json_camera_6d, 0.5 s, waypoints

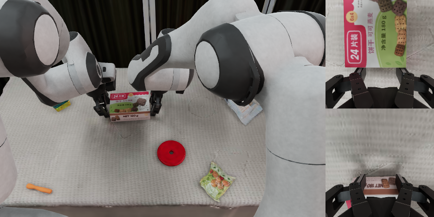R -37 -8 1041, -21 63 75, 5 77 -63, 55. L -205 -3 1031, 19 59 78, 8 79 -61, 55. Camera 837, 0 -63 -77
{"right": {"position": [-0.037, -0.008, 1.041], "rotation": [0.977, 0.094, 0.190, 0.049, 0.772, -0.633], "gripper": 0.055}, "left": {"position": [-0.205, -0.003, 1.031], "rotation": [0.978, -0.179, -0.106, 0.078, 0.788, -0.610], "gripper": 0.055}}

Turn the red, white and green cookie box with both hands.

{"right": {"position": [-0.037, -0.001, 1.025], "rotation": [0.978, 0.119, 0.171, 0.017, 0.773, -0.634], "gripper": 0.055}, "left": {"position": [-0.191, 0.001, 1.026], "rotation": [0.978, -0.143, -0.151, 0.015, 0.774, -0.633], "gripper": 0.055}}
